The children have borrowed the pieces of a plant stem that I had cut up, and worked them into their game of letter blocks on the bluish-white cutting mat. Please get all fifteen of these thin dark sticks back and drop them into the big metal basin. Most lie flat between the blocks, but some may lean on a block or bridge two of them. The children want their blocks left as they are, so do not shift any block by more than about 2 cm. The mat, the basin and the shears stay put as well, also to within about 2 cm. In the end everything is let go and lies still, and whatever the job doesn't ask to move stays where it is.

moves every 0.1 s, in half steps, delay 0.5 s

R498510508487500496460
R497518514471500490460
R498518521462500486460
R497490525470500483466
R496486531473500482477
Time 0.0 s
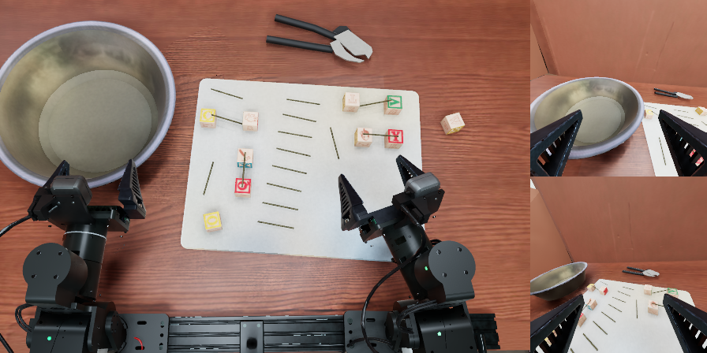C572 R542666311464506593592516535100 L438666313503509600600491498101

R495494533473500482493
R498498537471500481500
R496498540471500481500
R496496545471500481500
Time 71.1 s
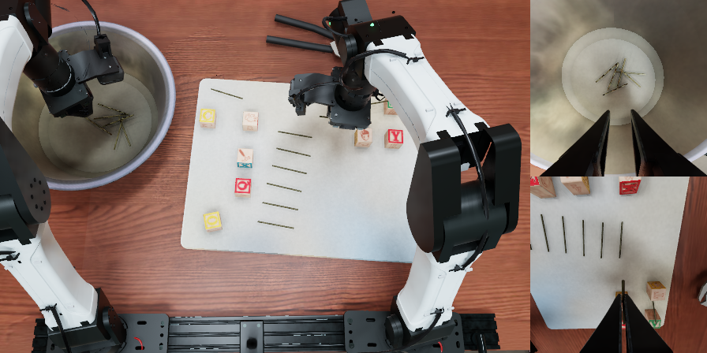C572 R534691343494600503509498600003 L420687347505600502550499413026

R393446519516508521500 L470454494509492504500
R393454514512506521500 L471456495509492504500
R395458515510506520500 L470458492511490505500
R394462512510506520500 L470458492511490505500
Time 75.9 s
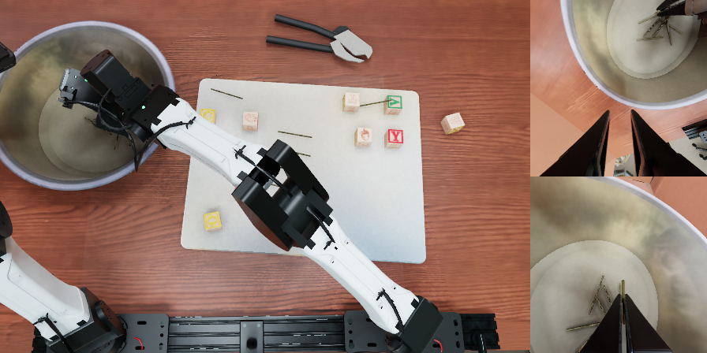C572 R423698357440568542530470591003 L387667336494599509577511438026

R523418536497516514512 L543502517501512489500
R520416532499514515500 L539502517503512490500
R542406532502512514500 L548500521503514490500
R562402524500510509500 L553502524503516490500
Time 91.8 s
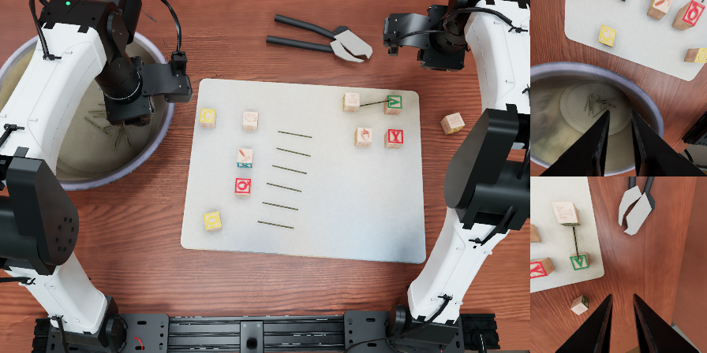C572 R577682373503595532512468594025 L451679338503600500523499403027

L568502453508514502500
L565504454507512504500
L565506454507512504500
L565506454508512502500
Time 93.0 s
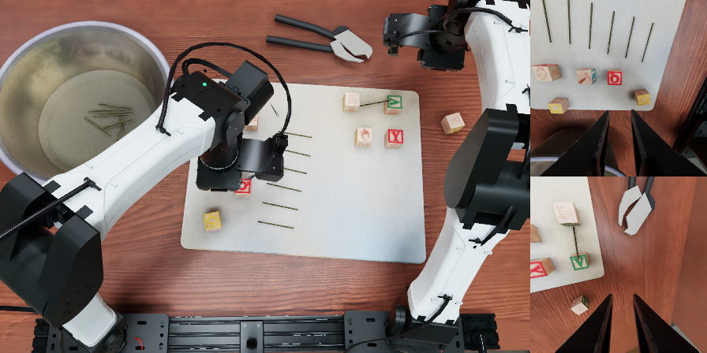C572 R577682373503595532512468594025 L485686313500600497498497400027

L548552461502510505500
L542552465502508505500
L526538475502506505500
L512536486503502504500
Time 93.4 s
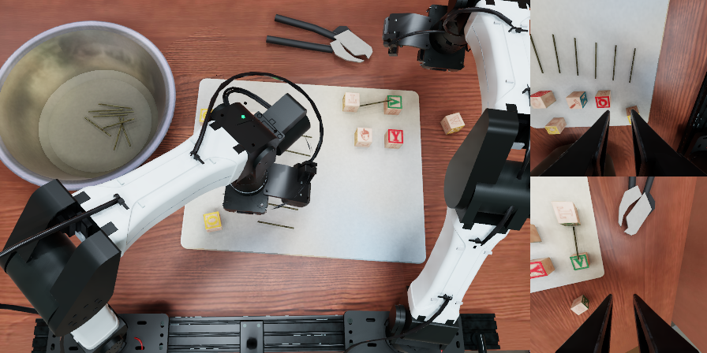C572 R577682373503595532512468594025 L497691305501600499489499401027

L504536495
L500538496
L498534495502502505500
L498526495503504504500
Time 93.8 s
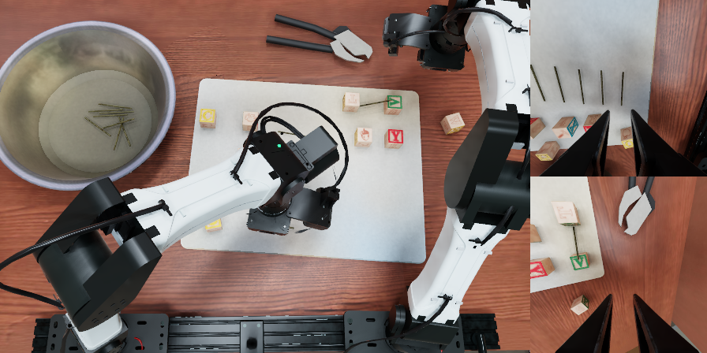C572 R577682373503595532512468594025 L505700299500600498483498401027

L500520496503504504500
L500518496503504504500
L499516497503504504500
L501516498503504504500
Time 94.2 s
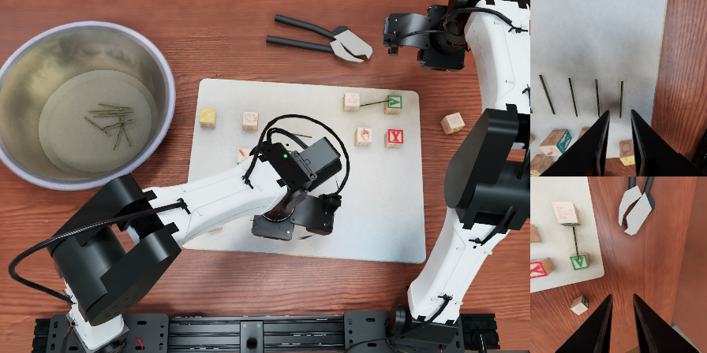C572 R577682373503595532512468594025 L507706299500600498484499401027

L503516499503504504500
L503512499503504504500
L503506499505504503500
L503500499505504503500
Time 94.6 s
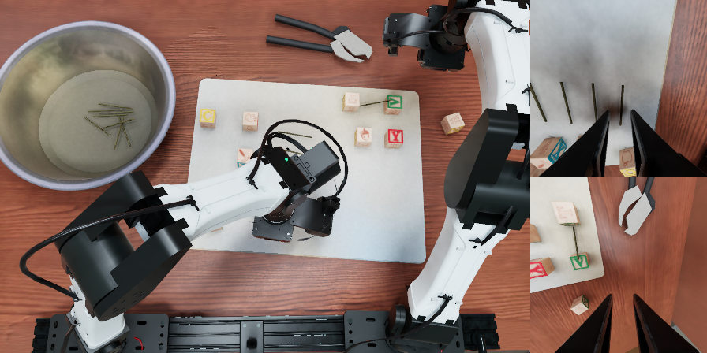C572 R577682373503595532512468594025 L507709299500600498484498401027

L501500498505504503500
L500500496504504502500
L500500496504504502500
hold
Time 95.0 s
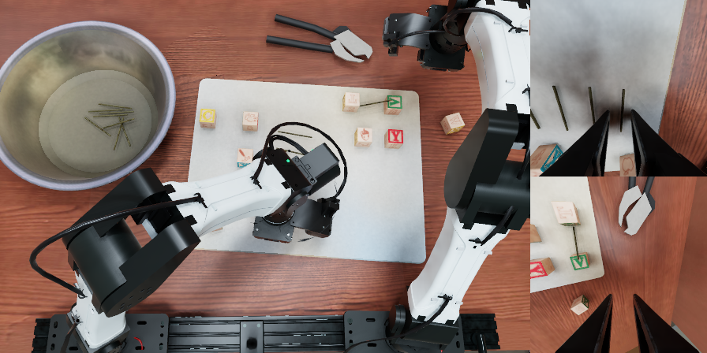C572 R577682373503595532512468594025 L507712299499600498484498401027

hold
hold
hold
hold
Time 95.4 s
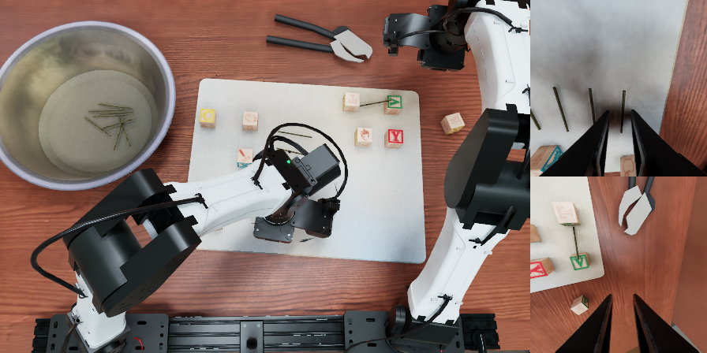C572 R577682373503595532512468594025 L507712299499600499484499401027

hold
L500496500498500499473
L498494499496498498473
L498494499496498498493
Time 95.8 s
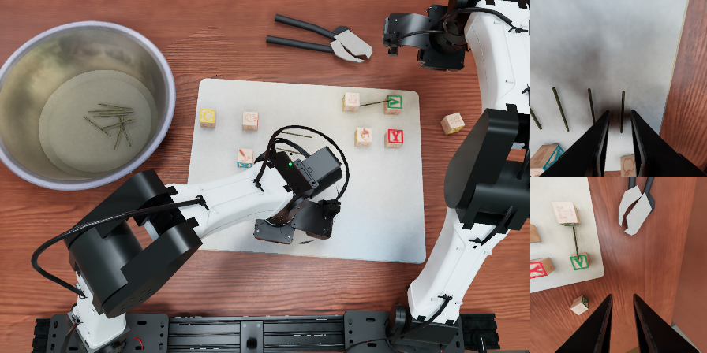C572 R577682373503595532512468594025 L507712299498600500483500401027

L500494500
L513474506501500494500
L522454513507500490500
L524414514507500490497
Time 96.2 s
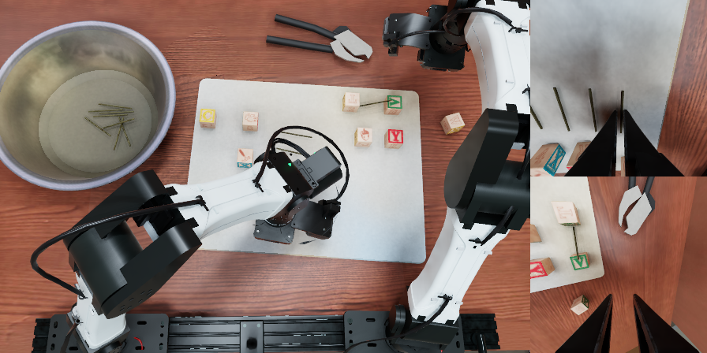C572 R577682373503595532512468594025 L507712299498600500483500401006

L524376514507500490497
L510372529509494487497
L492390539509488487497
L462418541506482492497
L445432549504478493497
L440434551504478493497
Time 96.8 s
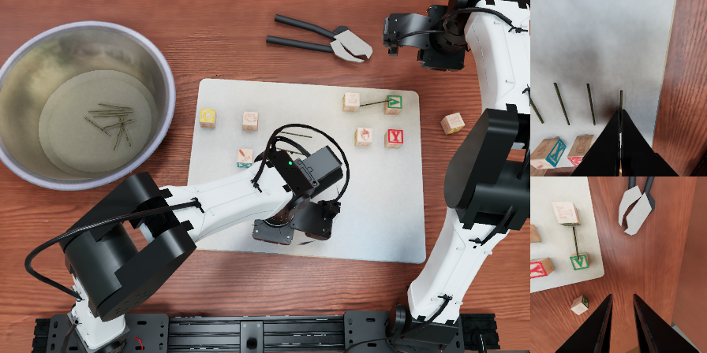C572 R577682373503595532512468594025 L506708298497600499482499402003

L434440548504476493497
L433446545504478493497
L432452543504478493497
L429458541504478493497
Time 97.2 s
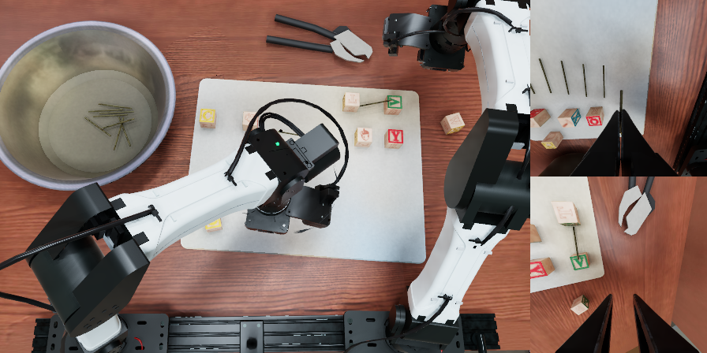C572 R577682373503595532512468594025 L503694301499600501487500401003

L426462542503476495497
L422464540503476495497
L423466543503476495497
L425466543504476493497
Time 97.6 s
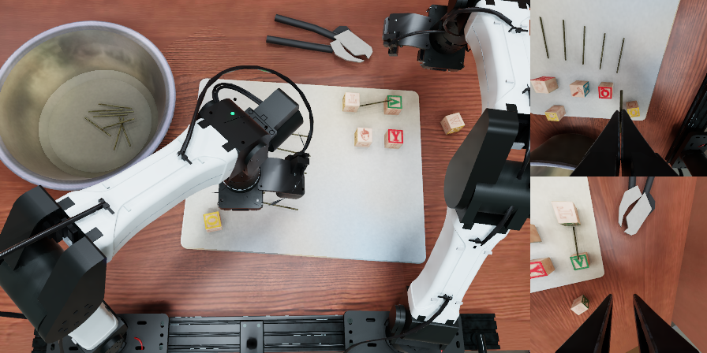C572 R577682373503595532512468594025 L491687308500600502501502400003

L425466543502476492497
L426464546504478491497
L428462552507478490497
L433458554510478489497
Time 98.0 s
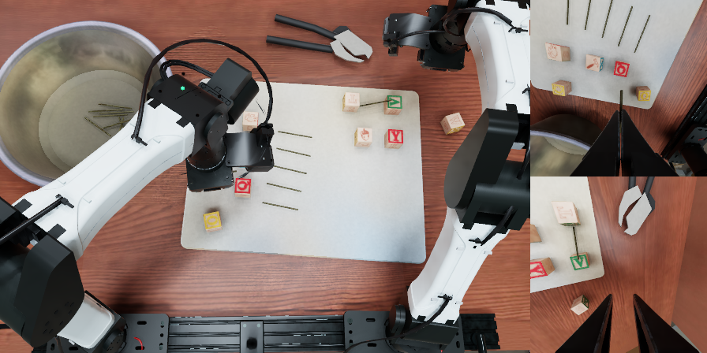C572 R577682373503595532512468594025 L479683315501600503516503401003

L431466555509476491497
L431476555506476492497
L428484556506476492497
L431504555503476495497
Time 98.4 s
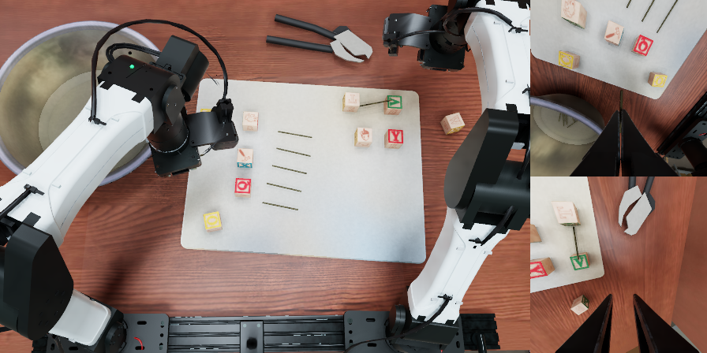C572 R577682373503595532512468594025 L466681320502600501530501405003

L432520551500476496497
L438526554503476495497
L440532553504476497497
L444538550504478497497
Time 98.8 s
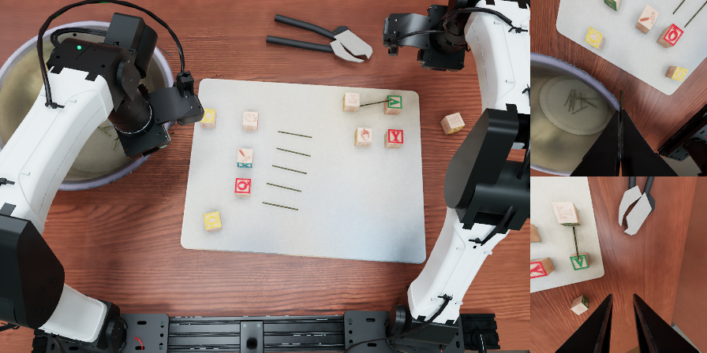C572 R577682373503595532512468594025 L454679328505600505544503410003

L448540546501478498497
L461528534501482498497
L467524531501484498497
L470518530503486499497
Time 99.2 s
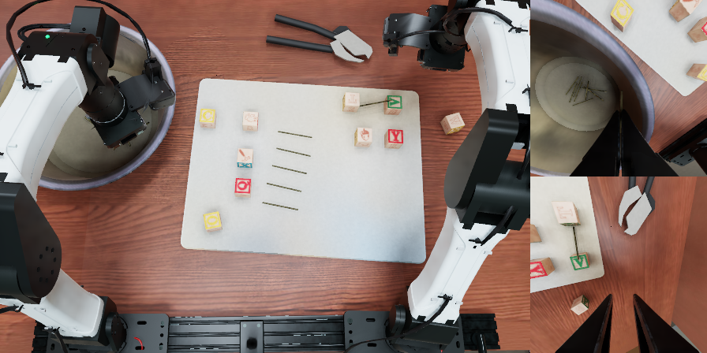C572 R577682373503595532512468594025 L443684334505600504556501417003

L468522529503484499497
L469518527503486499497
L473514523502486501497
L477512520502488501497
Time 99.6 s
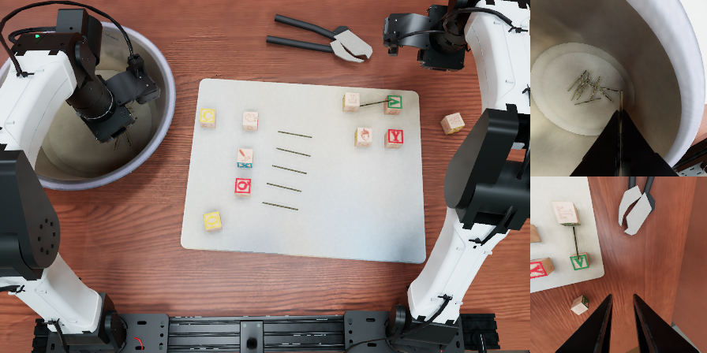C572 R577682373503595532512468594025 L436691338505600504563500422003

L477512520502488501497
L475512519502488501497
L473512518500488500497
L476510517500490500497
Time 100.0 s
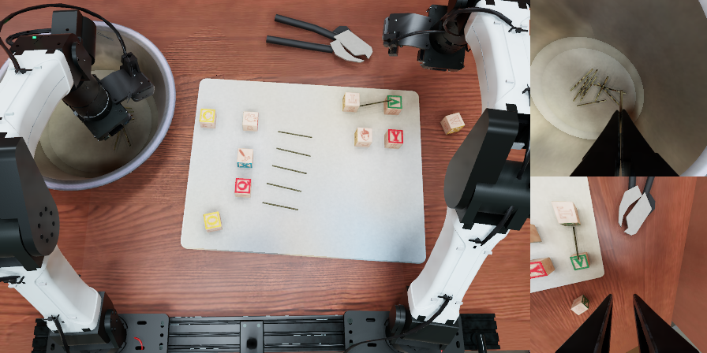C572 R577682373503595532512468594025 L433695341504600504566500425003

L479506516502492501497
L482500518504492502497
L483496516504494502497
L484496514502494501497
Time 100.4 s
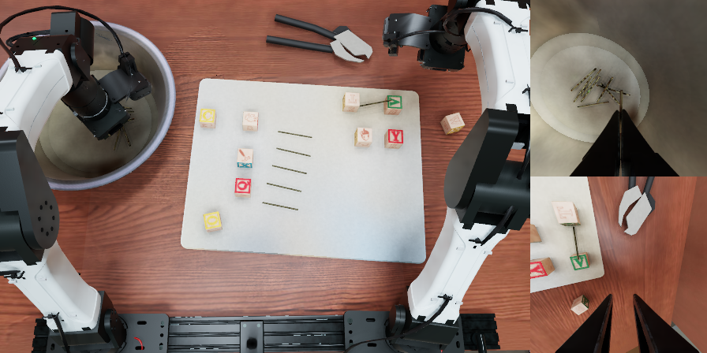C572 R577682373503595532512468594025 L432697342504600505568501427003

L484496514502494501497
L484496514502494501497
L487496514502494501497
L491494509
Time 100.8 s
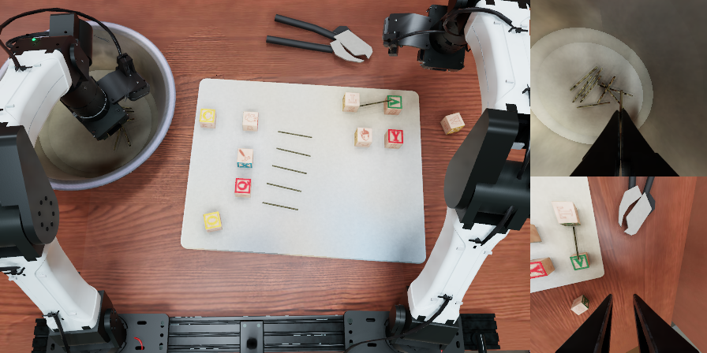C572 R577682373503595532512468594025 L431699342504600504569500428003

L496496505
hold
hold
hold
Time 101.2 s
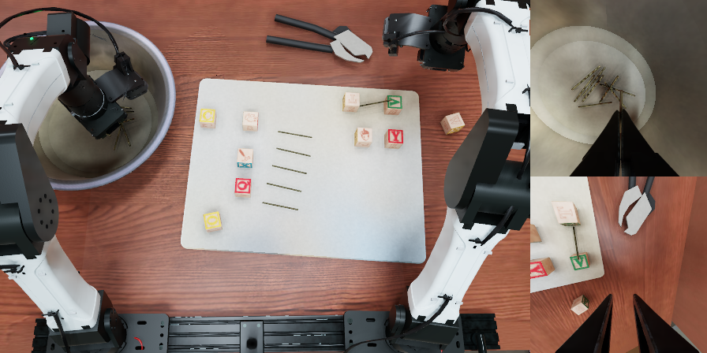C572 R577682373503595532512468594025 L430699343504600504570500429003

hold
L522462504504512500525
L545424509508524502525
L571394497508534502516
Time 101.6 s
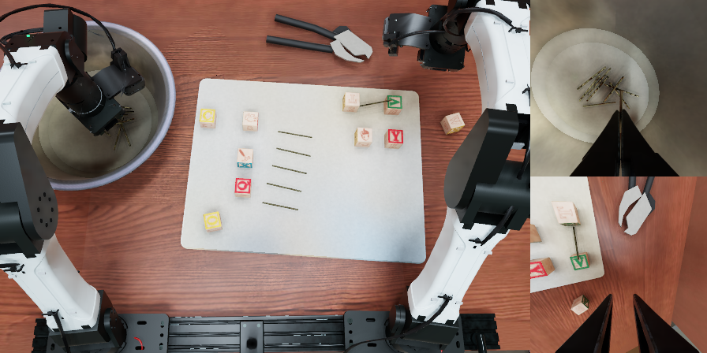C572 R577682373503595532512468594025 L429698344504600506571501430003

L593376483509544500500
L591392473509542500500
L582416473510538498500
L577440466505534498500
L579458461503532499500
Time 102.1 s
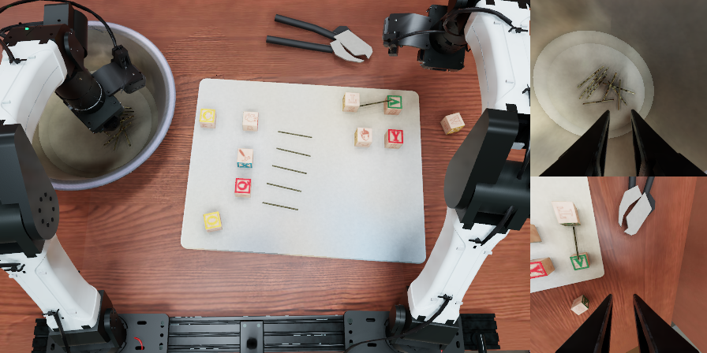C572 R577682373503595532512468594025 L431694344504600503569499427027

L585464459504532500500
L584470456504532500500
L582482451503530499500
L577496447500530500500
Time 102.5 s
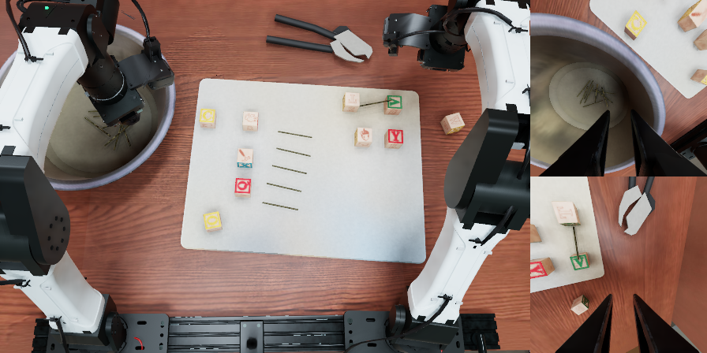C572 R577682373503595532512468594025 L445680339504600502554499416027

L575508443499528502500
L575516443499528502500
L577518448502526501500
L575516452504526500500
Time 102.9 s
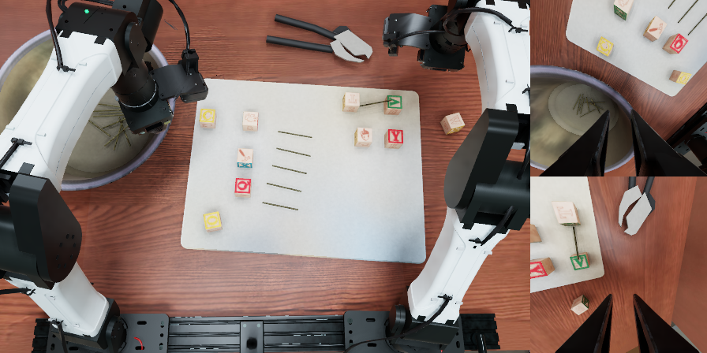C572 R577682373503595532512468594025 L458677334504600501539499408027

L574520454504526502500
L572524453504526502500
L570528452501526503500
L568538449500526504500
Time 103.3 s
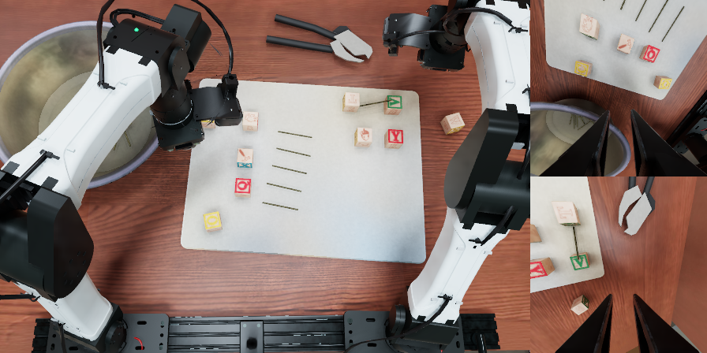C572 R577682373503595532512468594025 L471679327503600498524497403027

L568546449497526505500
L561552448496524507500
L558556450496522507500
L557560452497522505500
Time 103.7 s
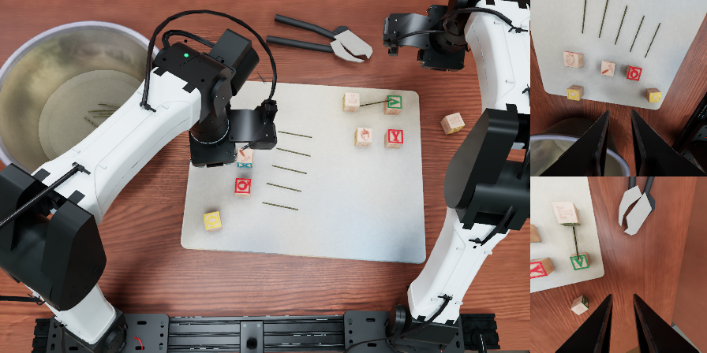C572 R577682373503595532512468594025 L482681322503600500511500401027

L557562452497522505500
L550568453496520507500
L544568457496516507500
L526554466496512507500
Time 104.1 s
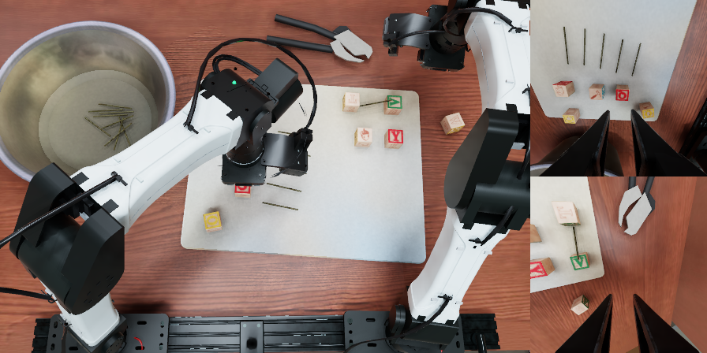C572 R577682373503595532512468594025 L496687316502600501496501400027

L508552475497506505500
L500550482
L494552481496504505500
L492548480495504506500
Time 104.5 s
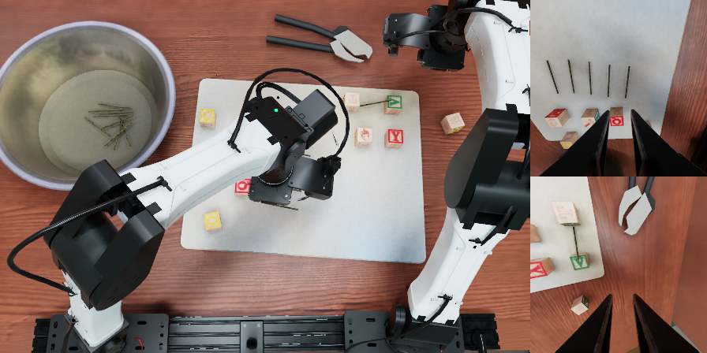C572 R577682373503595532512468594025 L506694311501600502486502401027

L494542481496504505500
L495536482
L494532481
L492530480496504503500
